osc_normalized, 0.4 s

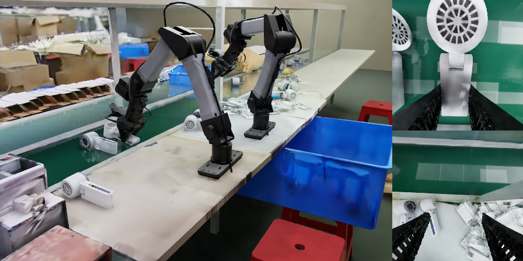R 257 -308 187, 57 0 -82, -1 -100 -1, 92. L 428 129 0, 39 -1 -92, -3 -100 0, 41. Camera -411 1085 460, 46 -83 -33, -87 -49 0

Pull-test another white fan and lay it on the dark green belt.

[0.006, -0.005, 0.006, -0.006, -0.011, 0.003, -0.99, 0.002, 0.006, 0.040, -0.004, 0.001, 0.004, -0.54]
